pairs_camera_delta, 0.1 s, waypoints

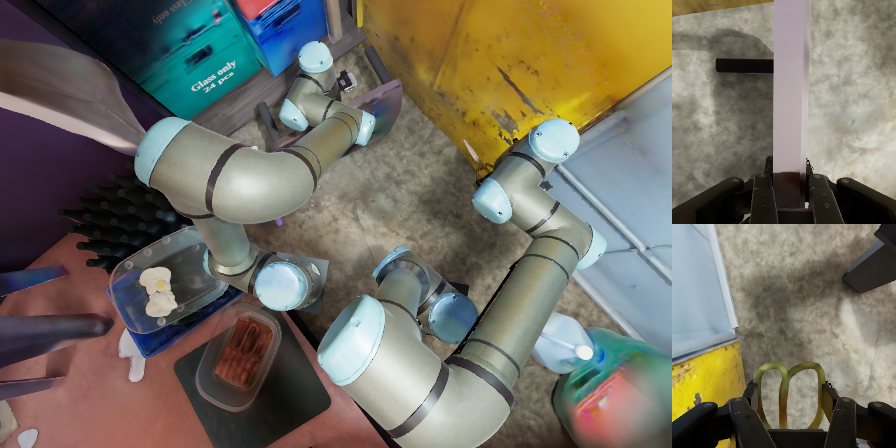R 399 -110 917, 9 11 99, -88 48 3, 60. L -3 -330 1132, 16 18 97, 42 88 -23, 27. Camera 1391, -9 -11 -99

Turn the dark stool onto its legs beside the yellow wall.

R: position x=+0 y=+0 z=+0 rotation rx=+0.0 ry=-0.1 rz=-0.4 grip=-10 | L: position x=+8 y=+1 z=-9 rotation rx=-3.1 ry=+0.1 rz=-10.9 grip=-27
